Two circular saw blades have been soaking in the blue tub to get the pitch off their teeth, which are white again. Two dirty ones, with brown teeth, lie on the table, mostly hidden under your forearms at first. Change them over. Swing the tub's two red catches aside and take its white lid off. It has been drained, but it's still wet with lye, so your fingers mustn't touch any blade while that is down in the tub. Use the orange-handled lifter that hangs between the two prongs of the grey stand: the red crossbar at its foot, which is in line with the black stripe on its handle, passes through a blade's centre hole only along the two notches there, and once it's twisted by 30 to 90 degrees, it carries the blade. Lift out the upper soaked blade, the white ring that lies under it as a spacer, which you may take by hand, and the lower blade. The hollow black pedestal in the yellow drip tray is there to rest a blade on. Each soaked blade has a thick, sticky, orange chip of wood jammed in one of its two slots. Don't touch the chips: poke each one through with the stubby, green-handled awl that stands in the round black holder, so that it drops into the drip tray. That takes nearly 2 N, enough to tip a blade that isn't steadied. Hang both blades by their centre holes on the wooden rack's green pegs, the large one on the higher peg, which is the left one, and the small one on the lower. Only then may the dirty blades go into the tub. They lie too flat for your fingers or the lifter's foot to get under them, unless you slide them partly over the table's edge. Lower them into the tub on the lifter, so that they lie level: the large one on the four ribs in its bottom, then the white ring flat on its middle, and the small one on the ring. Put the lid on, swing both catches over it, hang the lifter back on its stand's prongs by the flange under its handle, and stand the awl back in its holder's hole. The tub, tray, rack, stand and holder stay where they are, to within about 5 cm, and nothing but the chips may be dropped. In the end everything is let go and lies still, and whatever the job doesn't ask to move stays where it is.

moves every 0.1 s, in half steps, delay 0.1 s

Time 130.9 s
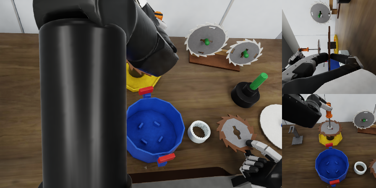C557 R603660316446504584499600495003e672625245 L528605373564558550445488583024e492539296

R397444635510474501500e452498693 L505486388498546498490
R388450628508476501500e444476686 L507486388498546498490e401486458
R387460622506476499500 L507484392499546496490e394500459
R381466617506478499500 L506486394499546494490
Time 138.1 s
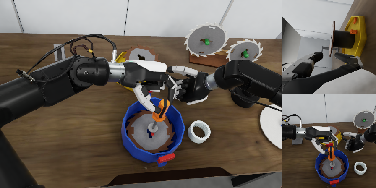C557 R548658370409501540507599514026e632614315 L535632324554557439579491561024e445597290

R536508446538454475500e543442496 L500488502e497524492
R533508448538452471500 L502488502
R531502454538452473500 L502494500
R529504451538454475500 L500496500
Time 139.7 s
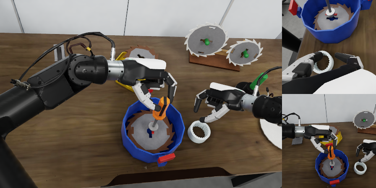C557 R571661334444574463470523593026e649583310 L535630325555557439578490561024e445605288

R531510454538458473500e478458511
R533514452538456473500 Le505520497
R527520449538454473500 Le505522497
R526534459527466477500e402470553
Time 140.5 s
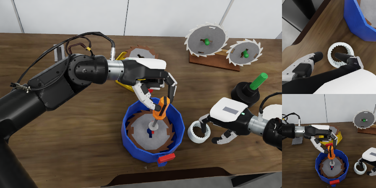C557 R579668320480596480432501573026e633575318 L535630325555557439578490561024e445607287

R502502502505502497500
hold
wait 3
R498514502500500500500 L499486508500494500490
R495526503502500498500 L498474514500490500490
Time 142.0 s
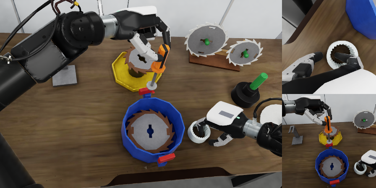C557 R579675321480596481432500573027e631581320 L531606346573557463550492586024e444592290

L482494631502468498490e551476541
L483512627502470500490e557484542
L485538609502476502490
L491550594502480500490
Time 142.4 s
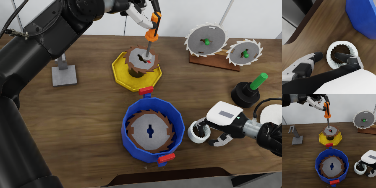C557 R579675321480596481432501573027e631581320 L526605373581557483528490596024e454589297

L496558560500488498490
L498558532500492498490
L498536514
L497516508
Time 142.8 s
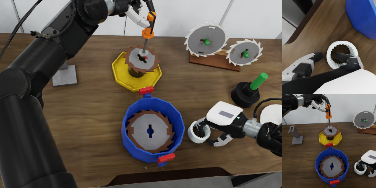C557 R579675321480596481432501573027e631581320 L525615383581557488521490597024e461594301

L497500504
L497494504
L497494504
L500496502
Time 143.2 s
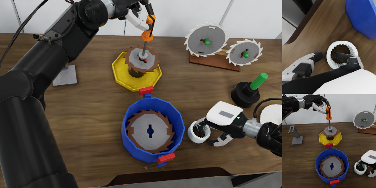C557 R579675321480596481432501573027e631581320 L526617384582557488520491598024e461595301

hold
hold
hold
R500500500500500500470 L501502506502498500490
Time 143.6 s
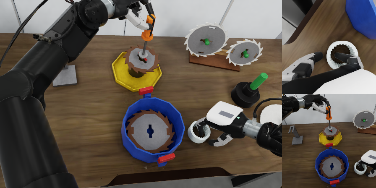C557 R579675321480596481432501573027e631581320 L525616384582556489520490598024e461595301

R500500500500500500470 L501506510504494501490
R500500500500500500493 L501504508
L500506502
L502512498
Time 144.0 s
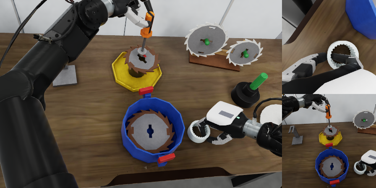C557 R579675321480596481432500573007e631581320 L525616386582557493517487598024e461596301

L500520500
L500524500
L498526498
L498524500
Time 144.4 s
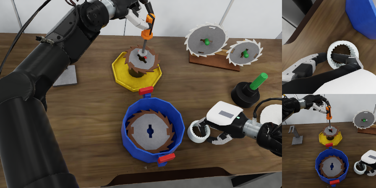C557 R579675321480596481432500573007e631581320 L525617386582557493517487598024e462596301

L498524500
L498518500
L498512500
L494506501
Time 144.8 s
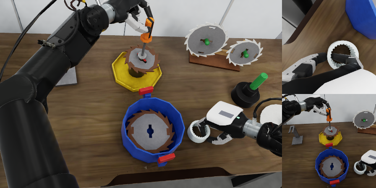C557 R579675321480596481432500573007e631581320 L525621385582557492518488598024e462598301

L492506503
L487506504
L487506504
L492506503
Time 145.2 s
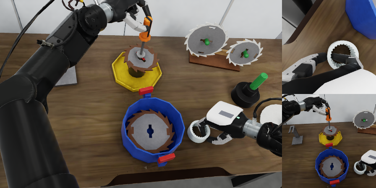C557 R579675321480596481432500573007e631581320 L524621386582557493517487598024e462598301

L496506499
L498512498
L499518496
L501522496
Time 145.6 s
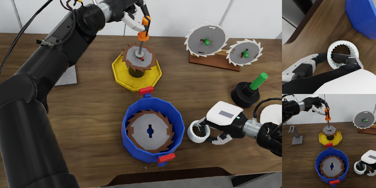C557 R579675321480596481432500573007e631581320 L523621387582557494517487598024e462599301

L500524498
L500518498
L498510498
L498506498
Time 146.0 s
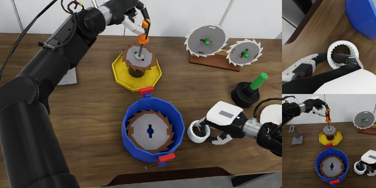C557 R579675321480596481432500573007e631581320 L523623387582557493517487598024e463600301

L498506498
L498508500498486500490
L498506500498472500490
L501506494498464500490e476496487
L501508492498460500490e478466495
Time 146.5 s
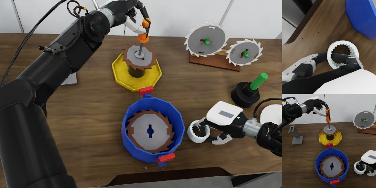C557 R579675321480596481432500573007e631581320 L523623388583556504504487599024e461599300

L501508492497458504490
L503506492499460508490
L503504494500462512490
L503504494500460512490
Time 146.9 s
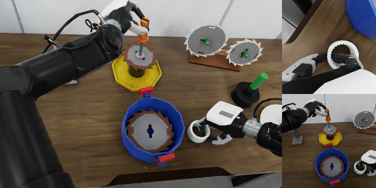C557 R579675321480596481432500573007e631581320 L522623388579553530471489595024e461589301

L506502497501460510490
L511502495501462508490
L510502497499466506490
L510502497499468506490
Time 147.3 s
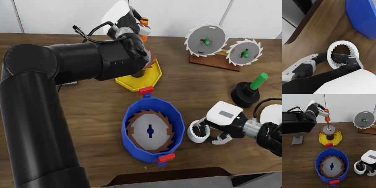C557 R579675321480596481432500573007e631581320 L521624388566555552444489582024e470580305

L508502499499482504490
L510502497501498506490
L504502499
hold
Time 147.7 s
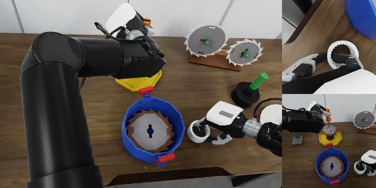C557 R579675321480596481432500573007e631581320 L523624388559556559436488576025e478576308

L498504498
L498504498
L498504498
L500504498
hold
R500484500
R500466500
R498432500
R495402503
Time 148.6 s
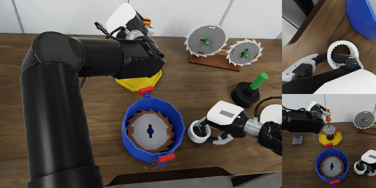C557 R579672320481596480432502573007e631577319 L523624388559556559436488576025e478576308

R475382505502494502496
R457376504504490503496e518394458
R429396504504482503496e496420473
R407418503505478505496
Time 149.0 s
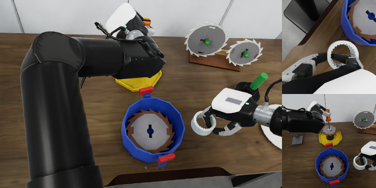C557 R576656320482596478430503571007e633562315 L523624388559556559436488576025e478576308

R387434501503472505496
R374438495502466502496
R385452499504470503496
R399466500506474503496
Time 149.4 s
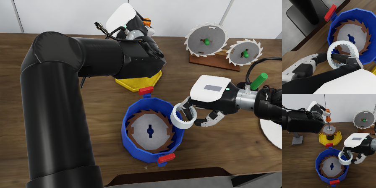C557 R555642319485596475418502557007e621552315 L523624388559556559436488576025e478576308

R427506500502482500496
R448540499500488500496
R470572496498492500496
R484590496
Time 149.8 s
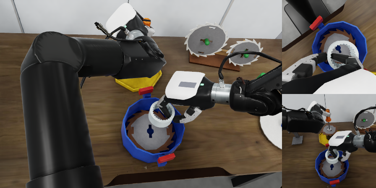C557 R541644320487596475412500547007e609553319 L523624388559556559436488576025e478576308

R494586497e466574530
R501580496e471566522
R503570496
R502564500
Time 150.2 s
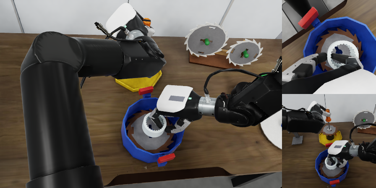C557 R540659319487596474411501546007e603566324 L523624388559556558436488576025e478576308

R502540500
R502518498
hold
R497496504
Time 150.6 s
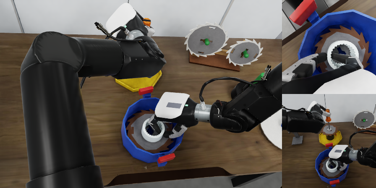C557 R541666318488595473411502546007e602573326 L523624388559556558436488576025e478576308

R497496504
R498496502
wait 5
R498502502
R495502505
R497502504
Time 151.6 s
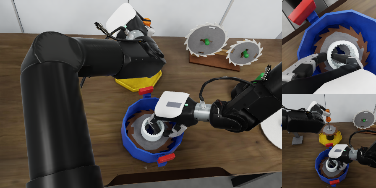C557 R540666319487596474411501546007e602573326 L523624388559556558436488576025e478576308

hold
R498508498
R498514498
R500516498
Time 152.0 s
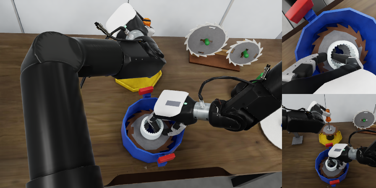C557 R539666320487596475411500546007e601573326 L523624388559556558436488576025e478576308

R502518498
R502514498
R502508498
hold
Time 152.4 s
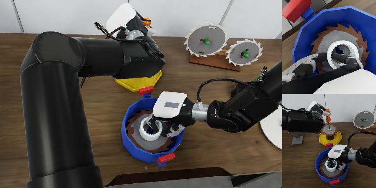C557 R539668320487596474411501546007e601575326 L523624388559556558436488576025e478576308

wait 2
R500502500500500500540
R500502500500500500540
R500500500500500500532
R500500500500500500513
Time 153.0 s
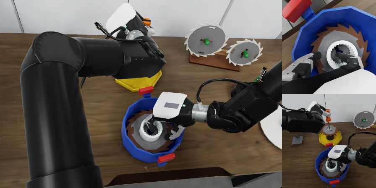C557 R539668320487596474411500546034e601575326 L523624388559556558436488576025e478576308

R500500500500500500507
R500500500500500500505
R500500500500500500505
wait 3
R502476500
R500450500
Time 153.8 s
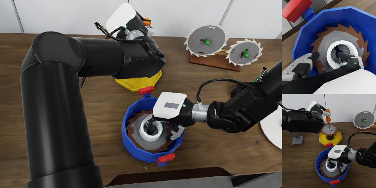C557 R539668320487596474411500546042e601575326 L523624388559556558436488576025e478576308

R500432500
R500424502
R518438504500506502500
R536450505499510504500
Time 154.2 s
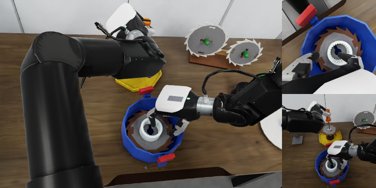C557 R540657320487596475411500546042e604566324 L523624388559556558436488576025e478576308

R581470511495524507500
R621484514493536509500
R647500518490544511500
R651508515488544513500
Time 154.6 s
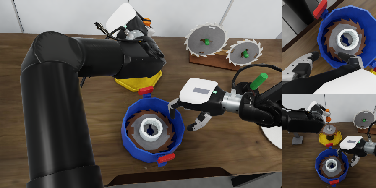C557 R555651323478595476420496560042e621561318 L523624388559556558436488576025e478576308

R653514515488544513500e679540417
R655516517490546513500e675544397
R655516519490550515500
R653514521490548513500
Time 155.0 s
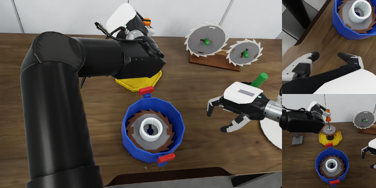C557 R583652326462590479440494580042e651567304 L523624388559556558436488576025e478576308

R653516519490546511500e603528379
R655516519490544511500e591532377
R659514522492546513500
R659514522492546511500
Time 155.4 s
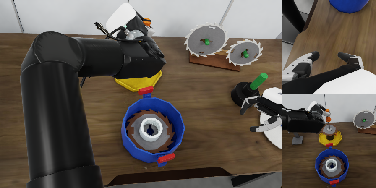C557 R610655330449585486466495594042e669571284 L523624388559556558436488576025e478576308

R653518519492544511500
R647518518492542511500e526520445
R641526515493540509500e520526458
R638530511493540509500
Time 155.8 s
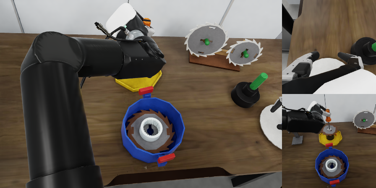C557 R637657335439579498493497600042e674574273 L523624388559556558436488576025e478576308

R608544505493530505500
R577552500494520503500
R534536499496508501500
R510518497
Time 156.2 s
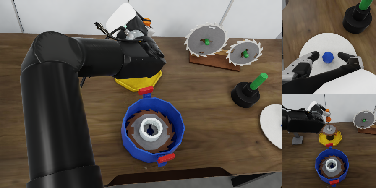C557 R657663337437577508513500599042e676579271 L523624388559556558436488576024e478576308

R500506498
hold
hold
hold
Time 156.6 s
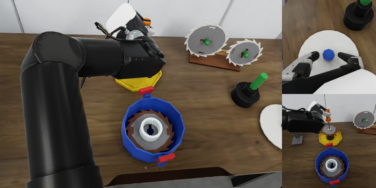C557 R657665337437577508513501599042e676581271 L523624388559556558436488576024e478576308

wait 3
R498514500 L500492500
R496528501 L500482500
R496540499 L500472500
R498544498 L500460502e515444494
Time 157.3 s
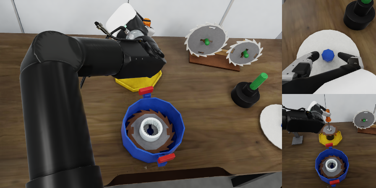C557 R657668337436577507513501599043e676583272 L523623387558557558436488576024e478574307

R503528496 L500434498502502500490e512420485
R503514494 L507406493506508503490
R502502498 L511404467506516501490
L510420441504522499490
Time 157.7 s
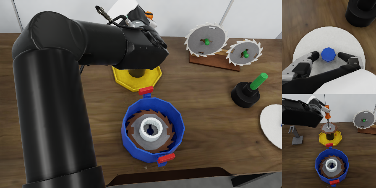C557 R656673337436577507513502599043e676588273 L523614385560558556438489578024e478563305

Re506508483 L514454411502532500490e456428456
Re507510479 L518474397502538500490e456436454
R504502499 L519486390500540500490
R505504495 L515492389500538500490
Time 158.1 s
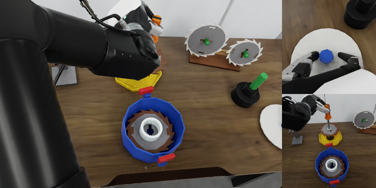C557 R655672338436576508512500599043e676589271 L527606371569557544454488588024e471552298

L515494389500538498490
L515496387498538498490e459472460
L515498389498538498490e463476461
Re504508482 L515498389498536500490
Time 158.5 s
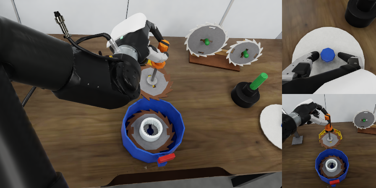C557 R656672337436576507513501599043e677589270 L531606347579558521483488598024e460548290

Re506510483 L514514399498534498490
L517528407500532498490
L509558435496520497490
L502578458494512497490
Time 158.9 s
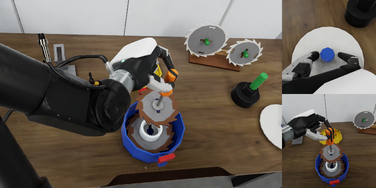C557 R656672338436577507513501599043e677590269 L534608330581558504505486599024e455548286

L498576484
L499568494
L500538500
Re504506488 L500514502e493524505
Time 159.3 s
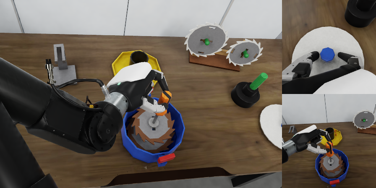C557 R656672337436577507513501599043e677591268 L534623324581558497510490599024e453560292

Re504506488
L501494504
L499496504
L499494504
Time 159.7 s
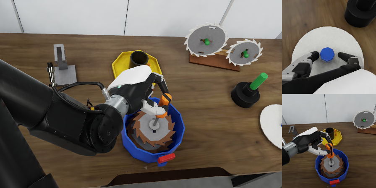C557 R656672338436577507513501599043e678591267 L534624323582557497510490599024e453562292

L499496504
L500498502
L500498502
L500500500
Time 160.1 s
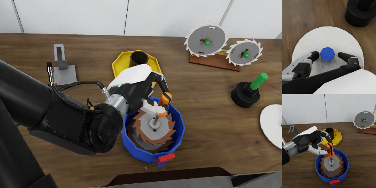C557 R656672337436577507513501599043e678591267 L534623324582557497510490599024e453562292

hold
hold
hold
R498500500500500500460 L498506500
R500500500500502500460 L494512499
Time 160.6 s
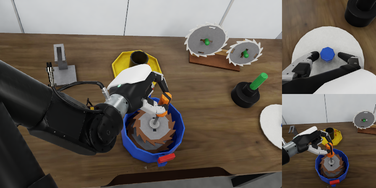C557 R656672337436577507513501599037e678591267 L534623324582557498510489599024e453562292

R498500500500502502473 L494518501
R498500500500500502473 L496524501
R498500500500500500473 L498522502
L500522500
